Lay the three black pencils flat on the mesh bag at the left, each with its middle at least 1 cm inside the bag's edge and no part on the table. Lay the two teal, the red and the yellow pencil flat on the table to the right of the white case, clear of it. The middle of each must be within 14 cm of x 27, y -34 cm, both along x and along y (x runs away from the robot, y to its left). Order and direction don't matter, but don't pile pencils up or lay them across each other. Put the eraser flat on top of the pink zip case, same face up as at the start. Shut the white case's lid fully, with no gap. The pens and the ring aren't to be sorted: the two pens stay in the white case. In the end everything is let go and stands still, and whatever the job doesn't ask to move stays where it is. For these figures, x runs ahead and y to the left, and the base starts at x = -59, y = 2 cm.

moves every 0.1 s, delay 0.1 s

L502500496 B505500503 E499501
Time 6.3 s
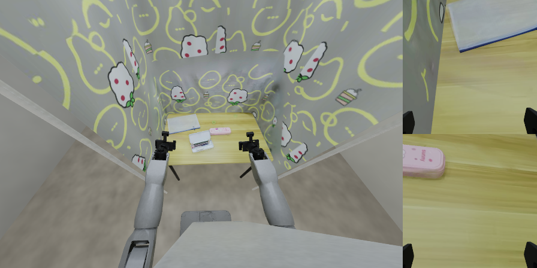C555 R586686360506561579599486504089e581655209 L437684359490560580599515501089e448655207 E500553

L503502490 B510500504
L505502488 B515501505
L505505486499501501500 B518501505
L505505487 B519501505
L504503487499501501500 B519502505
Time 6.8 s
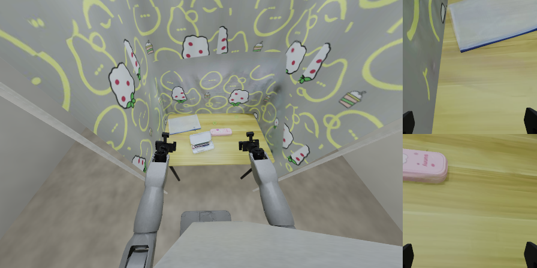C554 R584683366505561579599486504089e580652214 L436680360490559580599514501089e448652208 E500553

L505503487 B520502505
L505504487499502501500 B520502505
L505505486 B520502505
L504504486 B520502505
L504504487 B520502505
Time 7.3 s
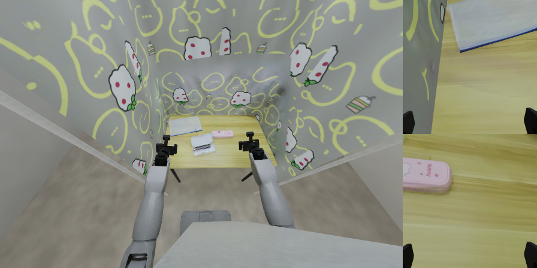C554 R587683366505561579599486504089e583652214 L442679355492559580599514500089e451652203 E500553

L504504487 B520502505
L505504487499501501500 B520502505
L505503486 B520502505
L505504486499502501500 B520502505
L505504487 B520502505
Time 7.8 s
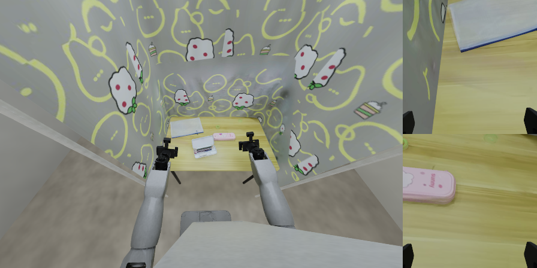C554 R586686365505561579599486504089e582655213 L444682349492559580599514499089e451654196 E500553

L505504487 B520502505
L505503487 B520502505
L505503486 B520502505
L505504486499501501500 B519502505
L505504486 B519502505
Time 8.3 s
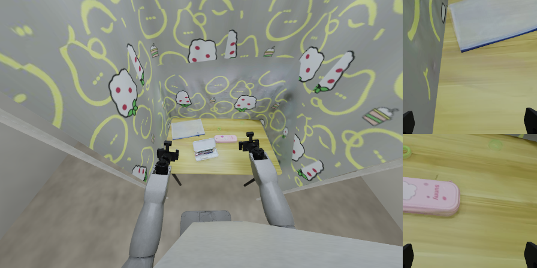C554 R588685367505561579599486505089e585654215 L448681345493559580599514498089e454652192 E500553

L505504487499502500500 B519502505
L504504487 B520502505
L504504486 B520502505
L505504486 B520502505
L506504486500501501500 B520502505
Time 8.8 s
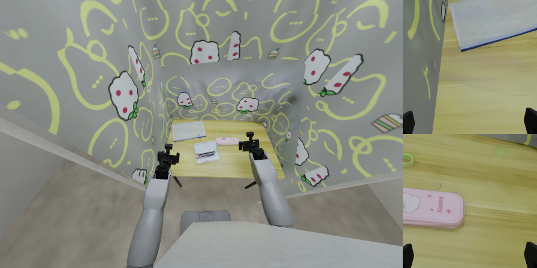C555 R589684364505561579599486504089e584653212 L451680338495560580599514496089e453650185 E500553

L505504486 B520502505
L505504486499501501500 B520502506
L504503487 B520502505
L505503487499502501500 B520502505
L505503486 B520502505
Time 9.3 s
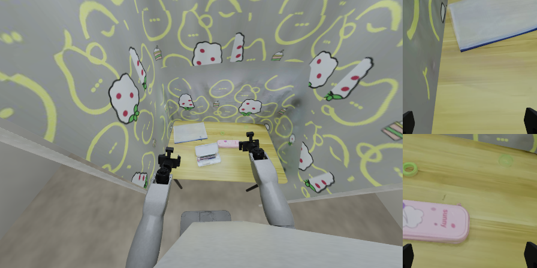C555 R589680367505561579599486504089e584649215 L453676337496559581599514495089e454645183 E500553

L504504486 B520502505
L504504486 B520502505
L504504486 B520502505
L505503486499501501500 B520502505
L504503486 B520502505
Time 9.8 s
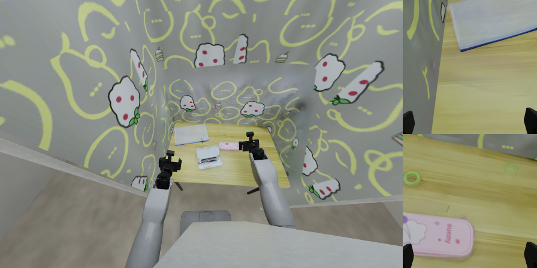C554 R587683367505561579599486504089e583652216 L453680331497559580599514493089e452647178 E500553

L504503487499502501500 B520502505
L504503487 B520502505
L504504486 B520502505
L504503486 B520502505
L504504486 B520502505
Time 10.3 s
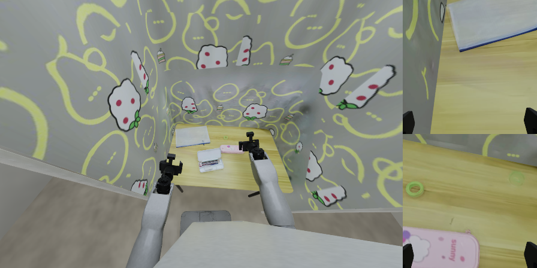C554 R585682365505561579599486504089e581651213 L454678324498560580599514492089e450643170 E500553

L504503486500502501500 B519502505
L504503486 B519502505
L504504485 B519502505
L504504486 B520502506
L504503486 B520502505
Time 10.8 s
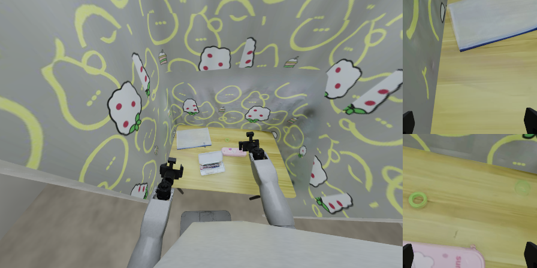C554 R585681364506561579599486503089e579650212 L455678318500559581599514490089e448640165 E500553

L504503487499501501500 B520502505
L504503486 B520502505
L504503486 B520502505
L503503486499502501500 B520502505
L504503486 B520502505
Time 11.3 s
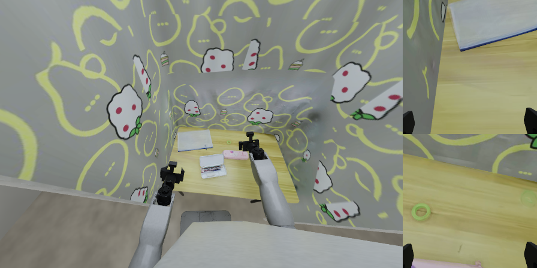C555 R588682365505561579599486504089e584652213 L460679313500559581599514490089e453639160 E500553

L504503486 B520502505
L504503486 B520502505
L504503486 B520502505
L503503486499502501500 B520502505
L504503486 B520502505
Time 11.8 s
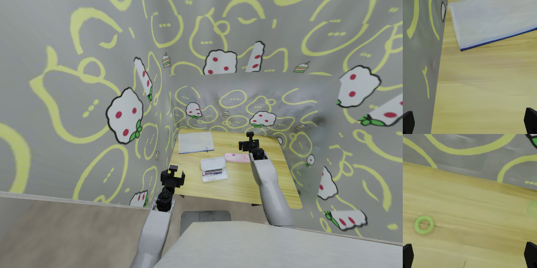C555 R587682366505561579599486505089e584651214 L462679307501559581598514489089e454636155 E500553

L504503485 B520502505
L504503485 B520502505
L504503485 B520502505
L503503486499501501500 B520502505
L503503486 B520502505
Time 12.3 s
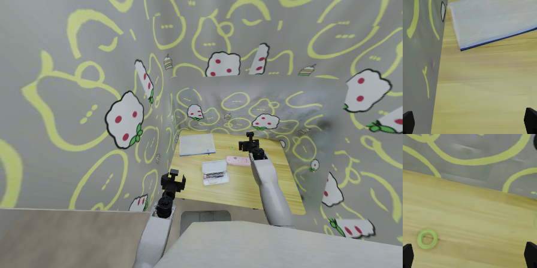C555 R587684363505561579599486504089e582653211 L462681300502559580598514487089e451635148 E500553

L504503486500502501500 B520502505
L504503486 B520502505
L503504485 B520502505
L503503485 B520502505
L504503485499502501500 B520501505
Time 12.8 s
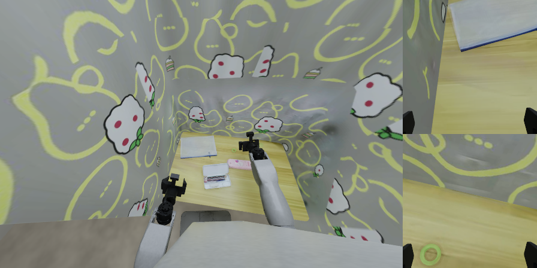C554 R583683366506561579599486504089e578652215 L460680298503559581598514486089e447630147 E500553

L504503486 B520501505
L503503486 B520502505
L503502486 B520502505
L502503490 B515502504
L501503494 B510501502
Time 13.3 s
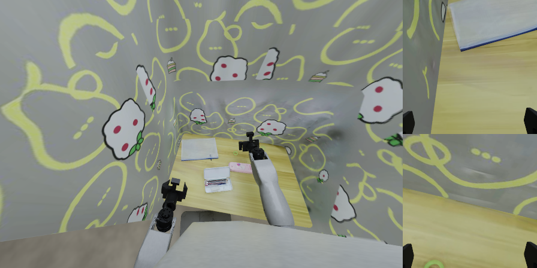C554 R588687366504561579599486506089e586656214 L468684291503559581598514486089e456631140 E500553

L501502497 B505501501
L501502498
L501502498
L501502498
L500502498
L500502498
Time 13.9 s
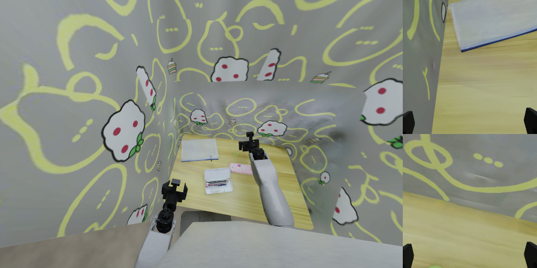C554 R592682361505561579599486504089e588651209 L471679287504559580598515484089e456625136 E500553

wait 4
R498499500500499500500e500500500
R491498500500495498500e501500499
R482497499500491496500e503500497
R471496497501486495500e504499495
R463496493501482494500e506499493
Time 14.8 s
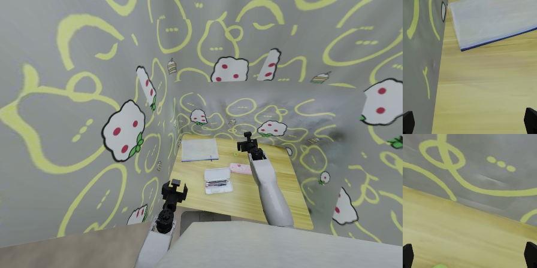C554 R586682361500561580598483513089e588651209 L471680286504559580598515484089e456625136 E500553

R461498488499479491500e507499492
R456500482498476490500e508499491
R453502477497474489500e509498490
R453507469495473487500e510498490
R456511462493473486500e510498489
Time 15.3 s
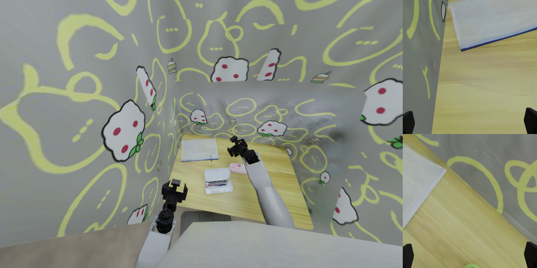C554 R563682352477565573579469553089e591651205 L471680286504559580598515484089e456625136 E500553

R460514456491473485500e510497489
R467516452490473483500e511497489
R475517448489475483500e511497489
R484516447488477482500e511497489
R492515447488480482500e510497489
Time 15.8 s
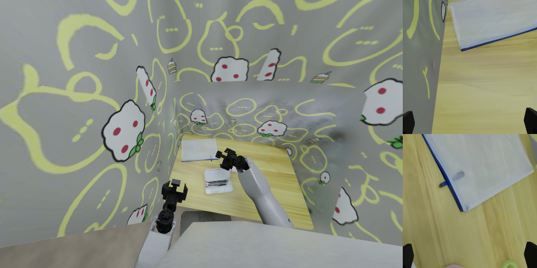C554 R544691324471586542529466590089e596649199 L471680286504559580598515484089e456625136 E500553

R498513450488483482500e510497490
R503510454489485483500e509497491
R507507459490487485500e508497492
R509504465491490486500e507497492
R509502472493493488500e506498494
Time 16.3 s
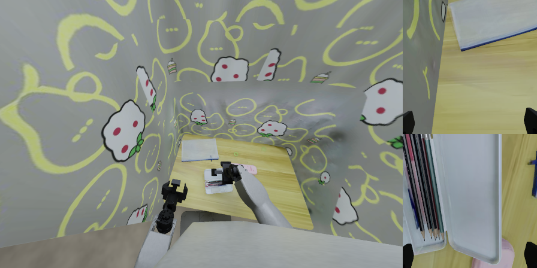C554 R545695303489597520498479598089e600648195 L471680286504559580598515484089e456625136 E500553

R506500480495495492500e505498496
R505500488497497496500e504499497
R503500496e502499498
R502500499
hold
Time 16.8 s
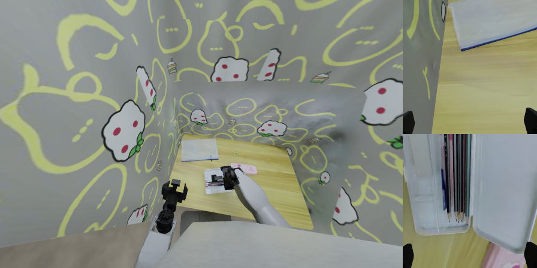C554 R548696296498599514490486598089e601648193 L471680286504559580598515484089e456625136 E500553

hold
hold
R509510493500500499460
R519521488499501499460
R518519487498501499460
R519521486498501499460
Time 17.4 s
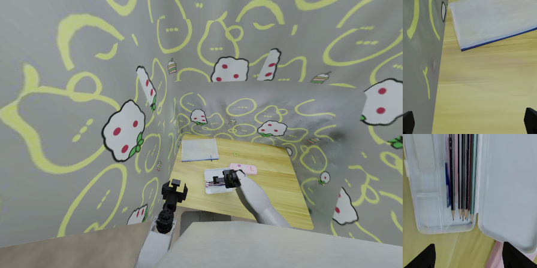C554 R553701293500599512491488599038e603646190 L471680286504559580598515484089e456625136 E500553

R518522488499500500472
R516518489499500500489
R515520489
R511518494499501500500
R509516495
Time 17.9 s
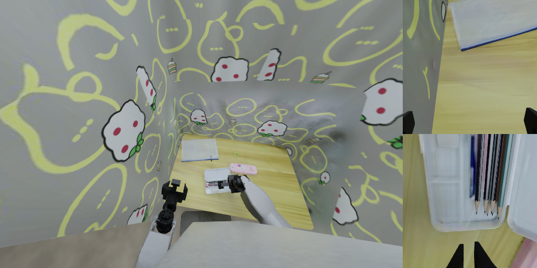C554 R559710289499599512490488599009e607644185 L471680286504559580598515484089e456625136 E500553

R508514496
R505509497e505498501
R502508500e503500504
R501507504
R498507505
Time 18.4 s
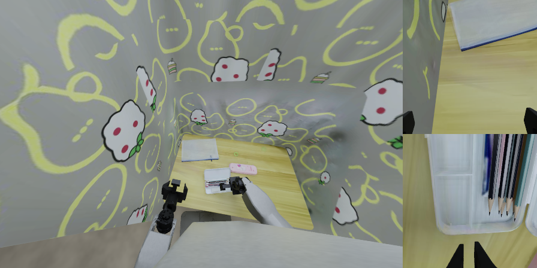C554 R563715288500599511491489599009e608644184 L471680286504559580598515484089e456625136 E500553

R497506506
R497507505
R496506505
R497504503
R497502503
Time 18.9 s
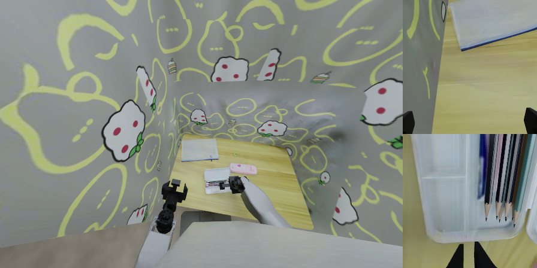C554 R562718289501599511491489599009e607645186 L471680286504559580598515484089e456625136 E500553

R498500502
R498500502
R498500502
R497500501
R498500501
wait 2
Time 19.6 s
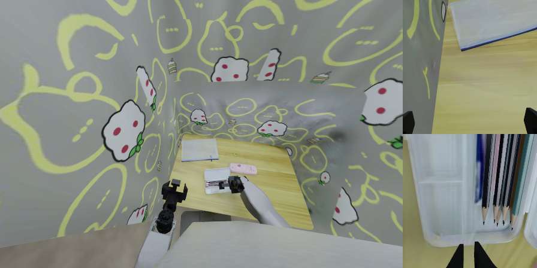C554 R562718290500599511491489599009e606645187 L471680286504559580598515484089e456625136 E500553

hold
R498505503
R496509507
R496507506
R497504505
R498505505
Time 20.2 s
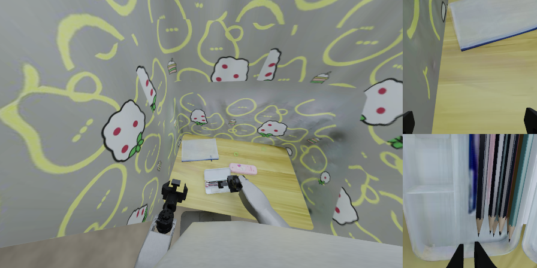C554 R560720292500599511491489599009e605646188 L471680286504559580598515484089e456625136 E500553

R498505505
R497505504
R498503502
R498503501
R496503500
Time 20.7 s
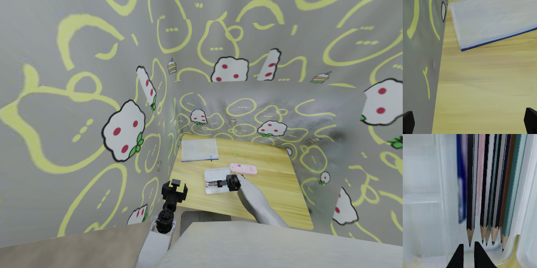C554 R560723293500599511491489599009e603647190 L471680286504559580598515484089e456625136 E500553

R494503500
R492502500
R495501500
hold
R502500501
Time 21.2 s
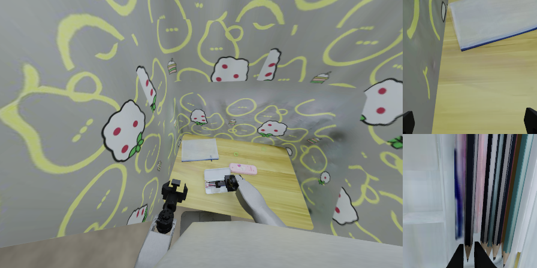C554 R556724293499599511491489599009e602647190 L471680286504559580598515484089e456625136 E500553

R502500501
hold
hold
hold
R501500500500500499495
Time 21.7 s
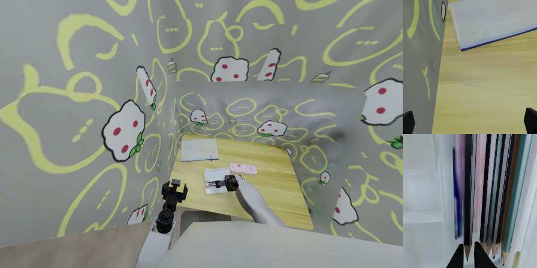C554 R557724293500599511491489599009e602647190 L471680286504559580598515484089e456625136 E500553

R501500500499500499495
hold
hold
hold
R499500499500500500506
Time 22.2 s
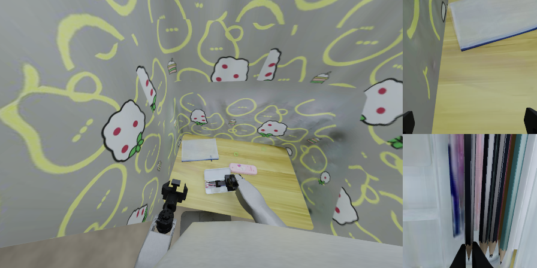C554 R557724294500599511491489599005e602647191 L471680286504559580598515484089e456625136 E500553

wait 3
R502498499
R504496498
R503491499
R501487499
R500478504
R499471507
R496462514
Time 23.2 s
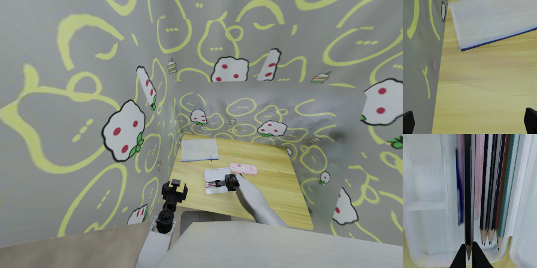C554 R556716293500600509491491599005e603647192 L471680286504559580598515484089e456625136 E500553

R493455520503500500500
R490452527504500500500
R488454528503500501500
R484465536503500501500
R483474544504500500500
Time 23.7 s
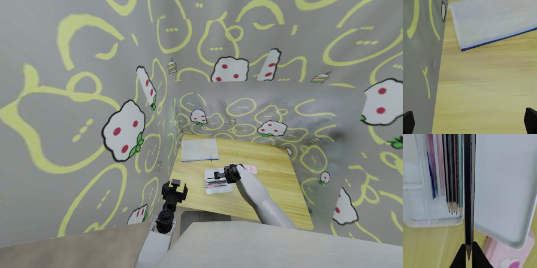C554 R552695304500599512491488599005e602648202 L471680286504559580598515484089e456625136 E500553

R479484549504500500500e487504548
R478491550503500501500e485502549
R482499551
R484504552503501500500
R482510550503501501500
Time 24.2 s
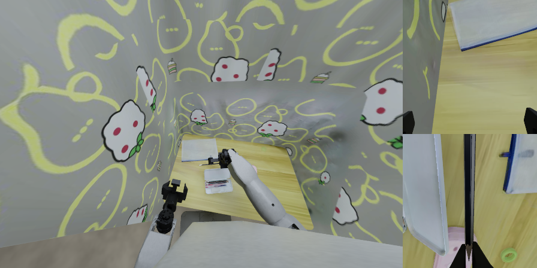C554 R543693327501599517492483598005e593649222 L471680286504559580598515484089e456625136 E500553

R481516547
R483520545501500501500
R484521544e478493537
R484521544502499501500e477491537
R486521545
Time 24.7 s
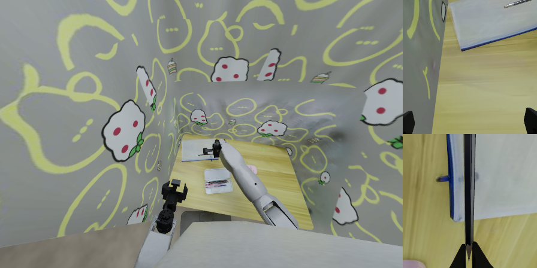C554 R535704348500598519492481598005e581647240 L471680286504559580598515484089e456625136 E500553

R486521543502500500500
R485521541
R487521531
R490522521
R495520510
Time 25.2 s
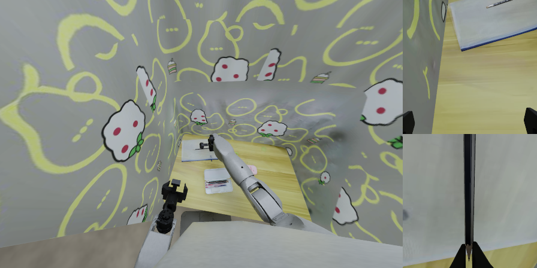C554 R529716366501598522492479597005e570642254 L471680286504559580598515484089e456625136 E500553

R498519502
R499514499
R499510500
R498505502
R497502503e504498504
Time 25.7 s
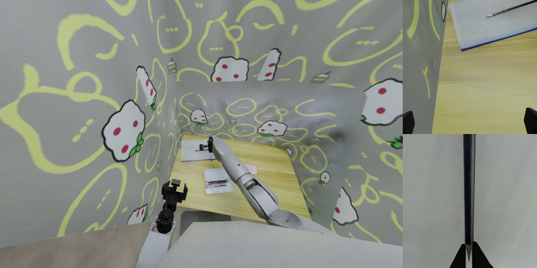C554 R530723365501598520492480598005e567640256 L471680286504559580598515484089e456625136 E500553

R498500502e505499503
R501499503
R503499503
R503500502
R502500502
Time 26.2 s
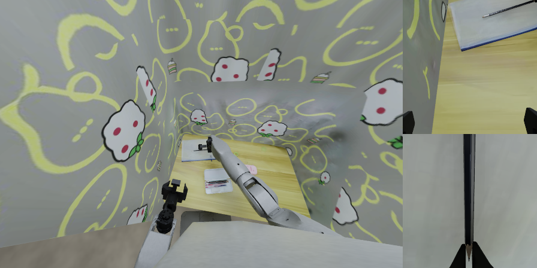C554 R527723365499598520491480598005e567640257 L471680286504559580598515484089e456625136 E500553

R502499502
R502499501
hold
hold
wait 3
R500500500500500501514
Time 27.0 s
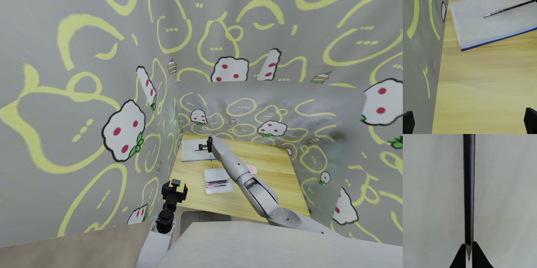C554 R528723365500598520491480598005e567640257 L471680286504559580598515484089e456625136 E500553

R500500500500500500505
hold
hold
hold
hold
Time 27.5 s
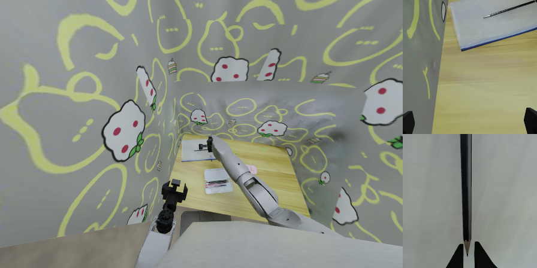C554 R528723366499598521492479598009e568640256 L471680286504559580598515484089e456625136 E500553

hold
R499492500
R499482500
R504472491
R509467481
R516472464
R521478453498500500500
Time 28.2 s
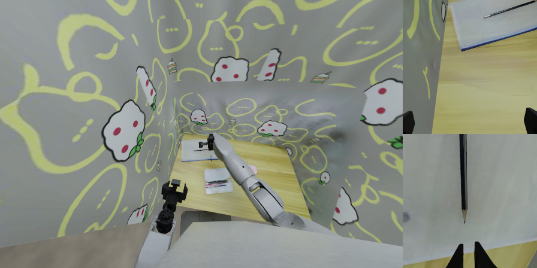C554 R529708360499598522492478597009e576643249 L471680286504559580598515484089e456625136 E500553

R523481447
R523479448
R520478448499500499500
R518479448498500499500
R515486446498500499500
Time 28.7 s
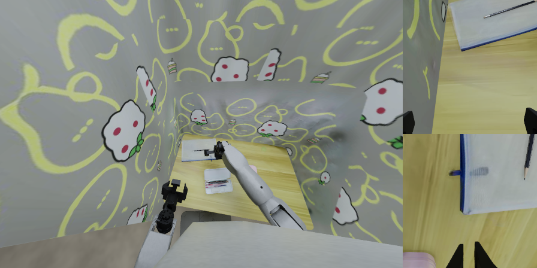C554 R539697335499598518492482598009e593648230 L471680286504559580598515484089e456625136 E500553

R512493442498499499500
R512504439497499500500e531497457
R512510439496500500500e531495457
R520519445496500499500
R526525451
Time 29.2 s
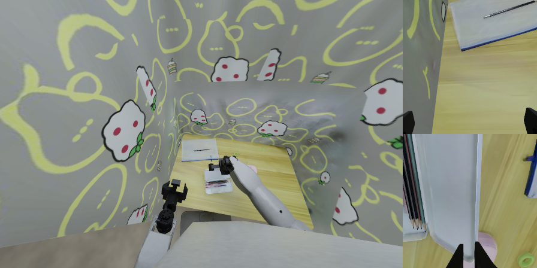C554 R546697308499599515491485598009e607647210 L471680286504559580598515484089e456625136 E500553

R528528458497499500500
R529529462497499499500
R524524472
R520521477498500500500
R512519485
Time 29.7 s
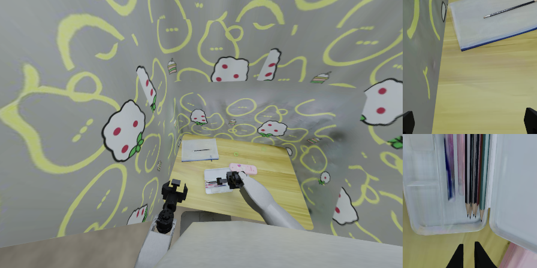C554 R558709294500599512491488599009e615644196 L471680286504559580598515484089e456625136 E500553

R507519493
R501515499
R498511503
R496508504
R496505505
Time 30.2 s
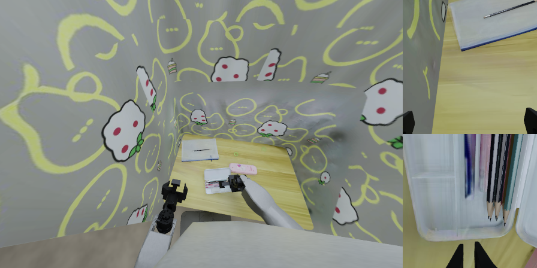C554 R562717292501599511491489599009e616643193 L471680286504559580598515484089e456625136 E500553

R496504503
R497503502
R497502501
R497500501
R497500501
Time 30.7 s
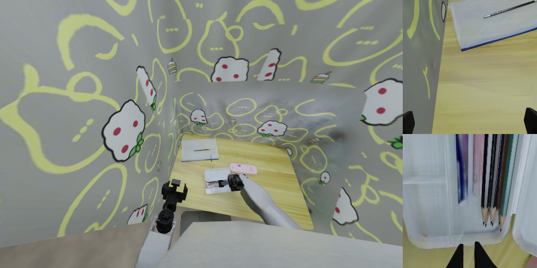C554 R561718293501599511491489599009e614644194 L471680286504559580598515484089e456625136 E500553

R497500500
R497500500
R498500500
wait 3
R499505503
R498510506
R498507505
